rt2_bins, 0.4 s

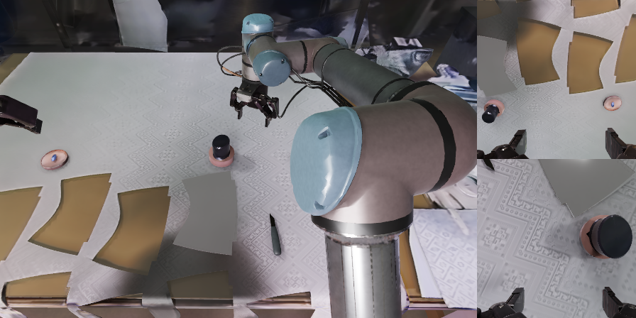R 703 -44 145, 0 0 -100, 40 92 0, 88. L 369 390 423, 48 -1 -88, 2 100 0, 88. Camera 3 -4 760, 66 1 -75, 1 -100 0

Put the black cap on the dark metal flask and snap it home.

0 117 163 120 128 127 135 0 128 128 128 128 128 128 0
